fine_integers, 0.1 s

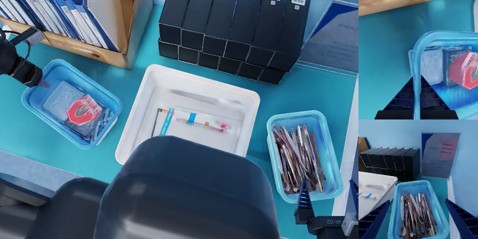R 247 -310 225, 93 28 -24, 28 -96 -2, 103. L 321 439 105, 12 -34 -93, -30 -91 30, 10. Camera 67 -18 1032, 27 8 -96, 28 -96 0
24709,-30993,22521,-23163,-3198,-18046,10340,32103,43884,10493,27734,-3933,2363,1009

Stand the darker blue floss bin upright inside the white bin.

24709,-30993,22521,-23163,-3198,-18046,10340,32281,43708,15926,27728,-3964,2420,0
